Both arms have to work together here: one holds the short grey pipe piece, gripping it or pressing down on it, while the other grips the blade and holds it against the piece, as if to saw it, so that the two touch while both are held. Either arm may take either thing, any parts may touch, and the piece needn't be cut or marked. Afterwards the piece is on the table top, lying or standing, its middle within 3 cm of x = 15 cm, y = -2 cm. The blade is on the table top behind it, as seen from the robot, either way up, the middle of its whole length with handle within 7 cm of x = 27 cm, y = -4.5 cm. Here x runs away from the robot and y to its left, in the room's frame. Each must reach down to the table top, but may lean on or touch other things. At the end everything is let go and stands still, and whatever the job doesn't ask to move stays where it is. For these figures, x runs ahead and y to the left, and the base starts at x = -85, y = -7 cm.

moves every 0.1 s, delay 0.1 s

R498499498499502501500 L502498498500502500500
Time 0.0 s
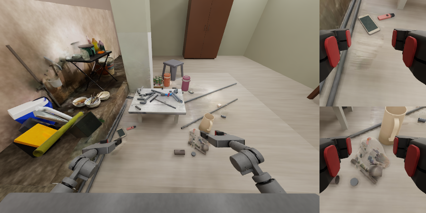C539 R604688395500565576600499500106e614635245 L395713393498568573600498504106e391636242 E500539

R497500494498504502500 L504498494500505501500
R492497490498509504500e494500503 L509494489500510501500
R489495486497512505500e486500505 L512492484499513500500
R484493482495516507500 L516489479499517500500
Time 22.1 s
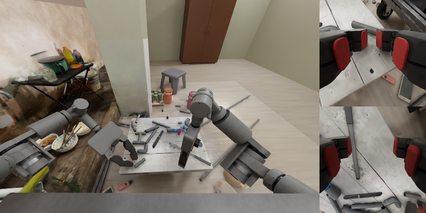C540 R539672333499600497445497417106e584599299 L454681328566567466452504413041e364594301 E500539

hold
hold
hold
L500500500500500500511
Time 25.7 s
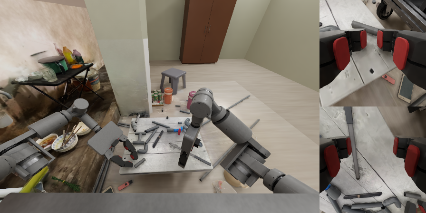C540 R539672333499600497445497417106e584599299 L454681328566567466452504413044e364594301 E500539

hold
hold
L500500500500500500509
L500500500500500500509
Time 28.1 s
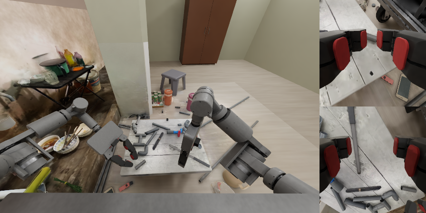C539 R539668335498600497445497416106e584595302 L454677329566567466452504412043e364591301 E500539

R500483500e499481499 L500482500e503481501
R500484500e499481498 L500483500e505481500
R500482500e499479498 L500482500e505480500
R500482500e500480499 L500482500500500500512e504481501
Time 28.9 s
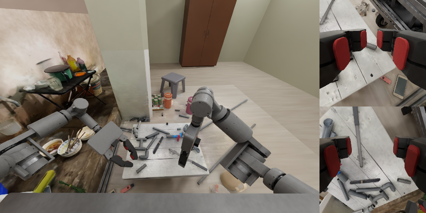C539 R539670333499600498445497416106e584597300 L454679328566567466452504413042e364593300 E500539

R500484499e500481498 L500483500500500500506e504481500
R501482500e500480498 L500482500e504480500
R500489500e499487499 L500488500e503488500
R499497500e499494497 L500496501500500500508e505495500
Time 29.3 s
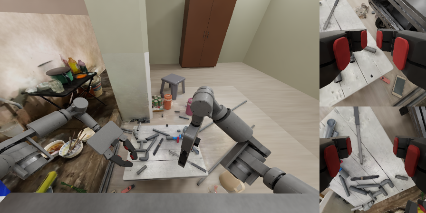C539 R538668332498600497445497416106e584596300 L454677327566567466451504413040e363591300 E500539

Re499495497 L500499500500500500506e506496500
Re500496497 Le505496499
Re500496496 Le506497500
Re499496496 L500500501500500500508e507497500
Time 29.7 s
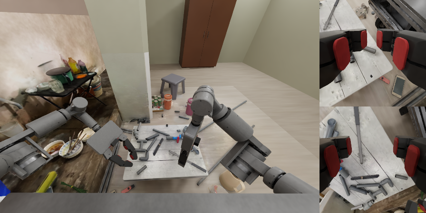C539 R538668333498600498445497416106e584595300 L454677327566567466451504413040e362591300 E500539

Re500496496 L500500500500500500508e507497500
Re500496496 Le506497499
Re500496496 Le506497500
Re500496496 L500500500500500500508e507497500
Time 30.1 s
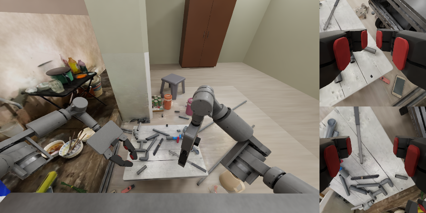C539 R538668333498600498445497416106e584595300 L454677327566567466451504413050e362591300 E500539

Re499496496 Le507497500
Re499496496 Le506496500
Re500496496 Le506496500
Re500496496 L500500500500500500512e507497500
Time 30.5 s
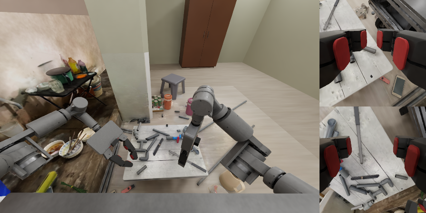C539 R538668333498600498445497416106e584595300 L454677327566567466451504413043e362591300 E500539

Re500496496 Le507497500
Re500496496 Le506497500
Re499496496 L500499500500500500505e506497500
Re499496496 L500499500500500500511e506497500
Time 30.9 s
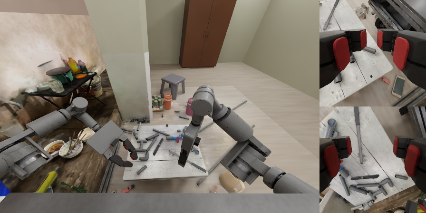C539 R538668333498600498445497416106e584595300 L454677327566567466451504413043e362591300 E500539

Re500496497 Le507497500
Re500496496 Le507497500
Re499496496 L500500500500500500505e507497500
Re500496496 L500500500500500500512e506497500
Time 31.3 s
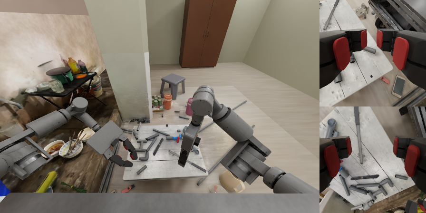C539 R538668333498600498445497416106e584595300 L454677327566567466451504413042e362591300 E500539

Re500496496 Le506496500
Re499496496 Le506497500
Re500496496 Le507497500
Re500496497 L500500500500500500511e506497500
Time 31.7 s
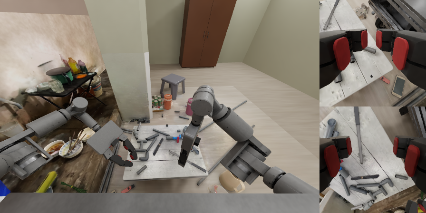C539 R538668333498600498445497416106e584595300 L454677327566567466451504413041e362591300 E500539

Re500496496 Le506497500
Re499496496 Le506497500
Re499496496 L500500500500500500506e506497500
Re500496496 L500499500500500500511e506497500
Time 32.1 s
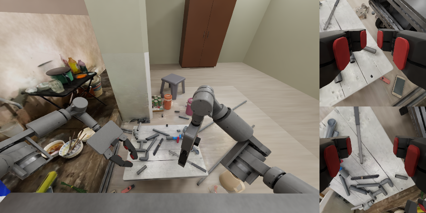C539 R538668333498600498445497416106e584595300 L454677327566567466451504413044e362591300 E500539

Re500496497 Le506497500
Re500496496 Le507497500
Re499496496 L500500500500500500508e507497500
Re499496496 L500500500500500500509e506497500
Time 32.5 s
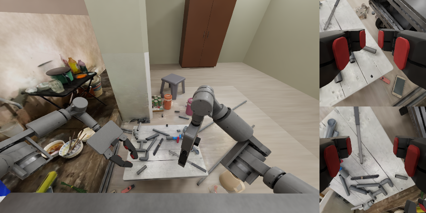C539 R538668332498600498445497416106e584595300 L454677327566567466451504413051e362591300 E500539

Re500496496 Le506497500
Re500496496 Le506497500
Re500496496 L500500500500500500510e506497500
Re500496496 L500500500500500500508e506497500
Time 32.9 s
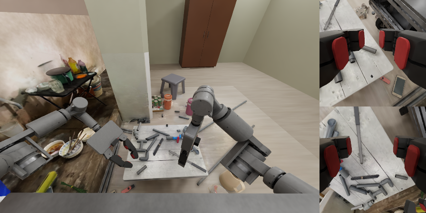C539 R538668333498600498445497416106e584595300 L454677327566567466451504413048e362591300 E500539

Re499496496 Le506497500
Re499496496 Le506497500
Re500496496 L500500500500500500508e506497500
Re500496497 L500500500500500500508e506497500
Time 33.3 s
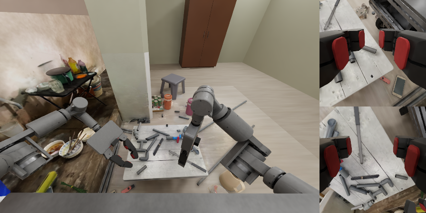C539 R538668333498600498445497416106e584595300 L454677327566567466451504413048e362591300 E500539

R502501499 L500501500500498500540
R503504499 L501502500500497500540
R506507499 L501504499499493500529
R509511497 L503506500500490500532
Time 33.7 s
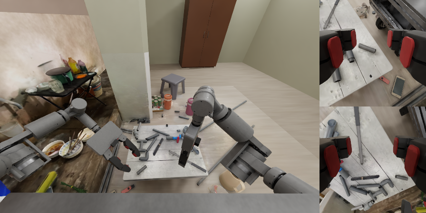C539 R539669332498600498445497417106e585596299 L454678327567567468454504411094e359592297 E500539

R513515496e518508498 L503509498500487500506
R515518495e521510497 L503511498500484500500
R516519495 L503512498500482500500
R516520495 L504512497500482500500
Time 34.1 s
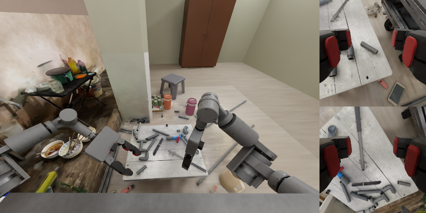C539 R545675330499600498445497416106e592601298 L456681326572567482473504404106e347597285 E500539

R516520495 L503512497500483500500
R516520495 L503512497500483500500e479505462
R516520495500499500500 L504512497500483499500e482503464
R516520495 L504512495499483499500
